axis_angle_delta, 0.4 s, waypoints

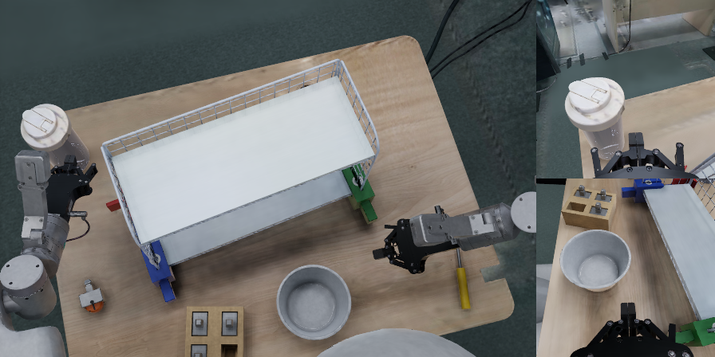R 281 -160 137, 9 82 -57, 99 -5 9, 0. L 556 304 167, 87 -24 -43, -26 -97 2, 0. Camera 110 77 1217, 30 -8 -95, -25 -97 0

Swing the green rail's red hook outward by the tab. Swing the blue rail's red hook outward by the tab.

right position: 2.4 -1.2 -0.1; rotation: -0.19 0.46 -0.87 4.3
left position: -0.6 -0.9 -1.7; rotation: 0.04 0.74 -0.67 6.8
